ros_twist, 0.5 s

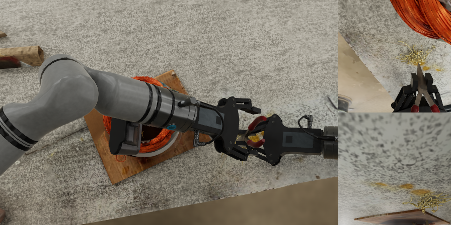R 322 -134 59, 19 89 -41, -98 21 0, 14. L 324 -134 127, -15 -80 -59, 98 -20 2, 65. Camera 215 13 777, 23 -2 -97, -8 -100 0

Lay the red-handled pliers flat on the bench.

right_twist: {linear: {x: 0.000, y: 0.000, z: 0.000}, angular: {x: 0.00, y: 0.00, z: 0.00}}
right_gripper: {position: 0.000}
left_twist: {linear: {x: -0.001, y: -0.014, z: 0.024}, angular: {x: 0.03, y: 0.01, z: -0.01}}
left_gripper: {position: 0.066}
